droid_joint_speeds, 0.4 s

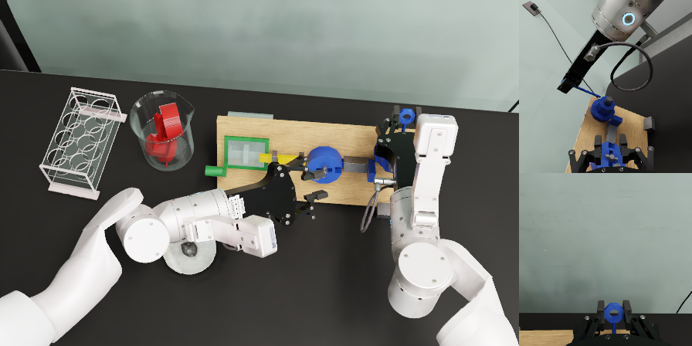R joints 58 38 -75 -82 71 -2 -41, 686 -173 220, 98 4 -17, 4 -100 0, 22. L joints -56 20 74 -55 -15 -25 -17, 595 -58 158, 45 -88 -17, -72 -24 -65, 23. Camera 192 -28 1007, 44 6 -90, 13 -99 0

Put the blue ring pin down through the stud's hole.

[0.00, 0.00, 0.00, -0.01, 0.00, 0.01, -0.01, 0.85, -0.02, -0.10, -0.03, 0.20, -0.13, -0.07, -0.18, 0.67]
